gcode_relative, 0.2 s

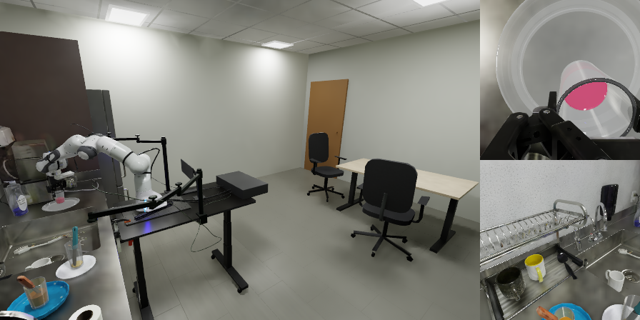R 537 -510 263, 0 0 -100, 71 71 0, 68. Camera 267 1637 984, -54 -80 -26, -83 56 0

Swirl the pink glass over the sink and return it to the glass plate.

G91 G1 X-0.3 Y-0.1 Z-4.9 A0.0 B0.0 C0.0 S27.5
